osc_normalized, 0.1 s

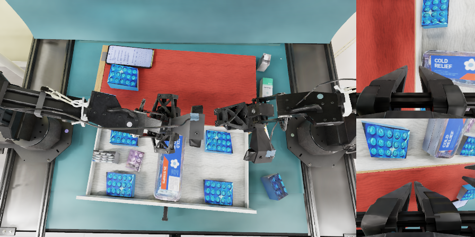R 13 -128 160, 6 45 -89, -11 89 44, 0. L 6 6 167, 23 -39 -89, -96 4 -27, 18. Camera -163 5 806, 28 0 -96, 2 -100 1

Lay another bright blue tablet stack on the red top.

[-0.038, -0.057, -0.047, 0.001, -0.008, -0.011, 0.99, -0.038, -0.060, -0.042, -0.003, -0.017, 0.005, 0.47]
